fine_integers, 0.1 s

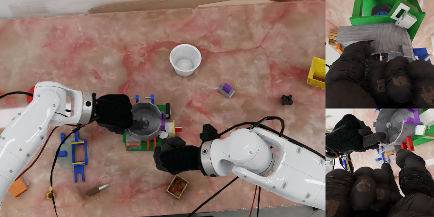R 333 -51 233, 51 12 -85, 24 -97 1, 23, tips 13 -128 197, 9 -164 196, 8 -122 129, 21 -120 123, 32 -118 111. L 412 42 159, -44 -22 -87, 42 -91 1, 8, tips 0 131 184, -4 156 186, -1 122 126, 9 123 120, 18 125 100. Camera 79 -20 1214, 34 -3 -94, -9 -100 0
33322,-5139,23315,-29462,-3654,-8280,2254,1327,-12795,19717,905,-16436,19631,824,-12168,12941,2121,-12034,12316,3154,-11788,11123,41216,4219,15877,28592,6213,-7518,771,34,13135,18373,-402,15597,18574,-81,12179,12554,881,12285,11974,1784,12464,10037

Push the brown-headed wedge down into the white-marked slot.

33330,-5139,23320,-29461,-3649,-8296,2535,1344,-12797,19713,913,-16419,19622,824,-12169,12940,2121,-12034,12316,3154,-11789,11122,41595,4410,16391,28575,6298,-7501,1442,-46,13043,18430,-441,15688,18631,-85,12179,12548,879,12285,11972,1783,12464,10037
